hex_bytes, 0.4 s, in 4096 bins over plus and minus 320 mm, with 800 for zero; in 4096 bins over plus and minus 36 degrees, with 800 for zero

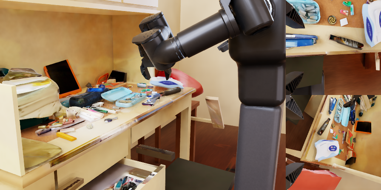R 404 126 1579, -81 57 9, 11 0 99, 94. L 77 249 1345, 28 90 32, 85 -8 -52, 94. Camera 528, 0 23 97, 100 0 0

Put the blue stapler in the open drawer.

8008008008008008000007A07C78308AF651880000
